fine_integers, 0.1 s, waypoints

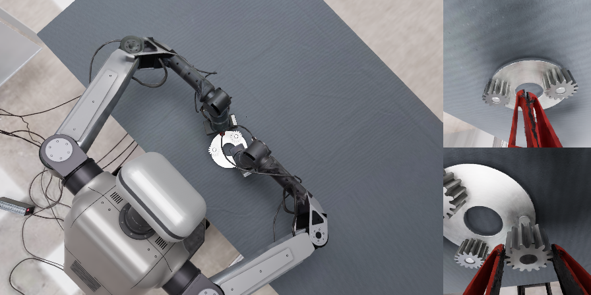R 306 -79 63, -20 5 -98, -29 -96 1, 42. L 343 29 67, -16 -27 -95, 87 -50 0, 0. Camera 267 -36 1303, 3 3 -100, 71 -70 1
30616,-7940,6298,-30683,4535,3237,4201,34281,2935,6730,25598,14828,-4099,0

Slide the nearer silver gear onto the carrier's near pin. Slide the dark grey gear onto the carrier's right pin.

30559,-7935,6070,-30678,4474,3236,2911,34276,2928,6737,25592,14846,-4126,0
